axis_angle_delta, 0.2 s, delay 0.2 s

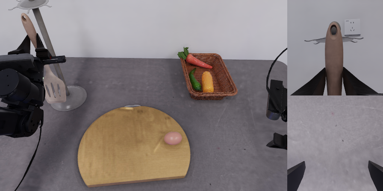R 292 -390 173, 20 14 -97, 92 -36 14, 88. L 473 260 329, 89 17 42, 18 -98 1, 23. Camera -35 -59 622, 71 2 -71, 3 -100 0

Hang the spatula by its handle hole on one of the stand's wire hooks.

right position: 0.0 0.0 0.0; rotation: 0.41 0.33 0.85 0.1
left position: 1.8 0.4 0.0; rotation: 0.12 0.65 0.75 0.4; gripper: 0.0
